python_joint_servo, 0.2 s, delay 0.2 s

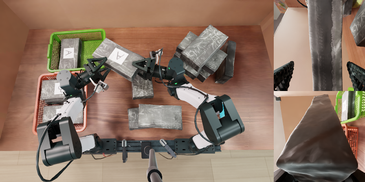R joints 25 98 47 51 -52 90, 344 48 254, 24 97 -1, -1 0 -100, 48. L joints 12 84 32 51 68 91, 354 177 256, 58 -81 1, 0 -1 -100, 88. Camera 15 26 913, 31 2 -95, 0 -100 -2
right.servo_j([0.430, 1.708, 0.816, 0.892, -0.911, 1.578])
right.gripper.move(0.048)
left.servo_j([0.214, 1.466, 0.556, 0.892, 1.183, 1.589])
left.gripper.move(0.088)

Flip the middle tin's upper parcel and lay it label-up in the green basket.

right.gripper.move(0.005)
left.servo_j([0.157, 1.501, 0.572, 0.905, 1.080, 1.554])
